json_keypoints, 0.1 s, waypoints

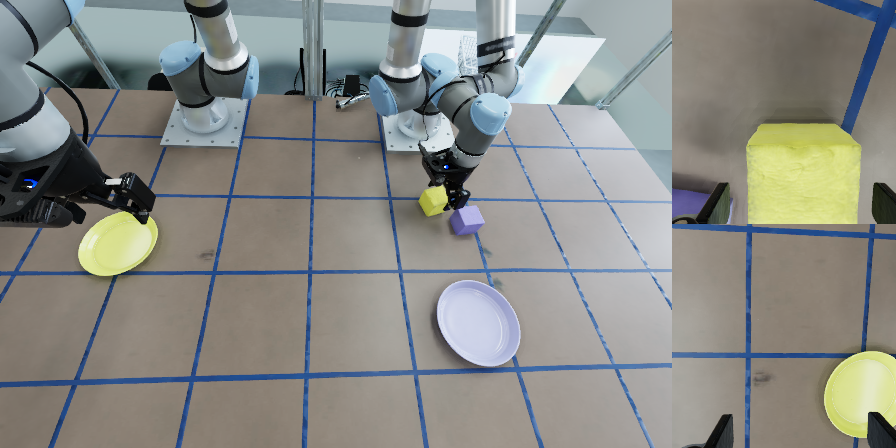R 575 -300 303, -2 -8 -100, 4 -100 8, 88. L 333 371 47, 0 0 -100, -96 -29 0, 88. Camera 814 21 708, -50 6 -86, 2 100 6
{"right": {"points": [577.9, -290.3, 422.7, 573.1, -246.4, 298.9, 577.6, -353.5, 307.4]}, "left": {"points": [333.4, 370.0, 167.2, 281.9, 355.2, 47.1, 385.0, 386.0, 47.3]}}

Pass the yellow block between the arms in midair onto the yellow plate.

{"left": {"points": [333.0, 370.0, 166.9, 300.8, 360.4, 46.9, 365.4, 380.5, 47.0]}}
